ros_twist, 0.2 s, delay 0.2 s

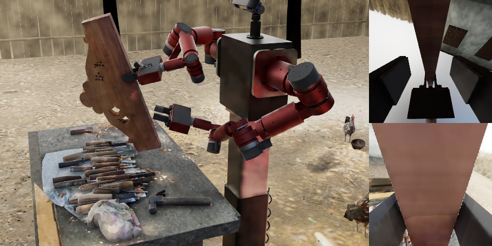R 529 -96 449, 87 -42 -25, -37 -90 24, 32. L 406 -90 277, 91 -30 28, 37 90 -23, 53. Camera 910 1612 876, -33 -88 -34, -94 35 0

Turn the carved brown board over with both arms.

right_twist: {linear: {x: 0.000, y: 0.000, z: 0.002}, angular: {x: 0.00, y: 0.00, z: 0.00}}
right_gripper: {position: 0.000}
left_twist: {linear: {x: 0.028, y: -0.022, z: -0.049}, angular: {x: 0.04, y: 0.12, z: -0.04}}
left_gripper: {position: 0.052}
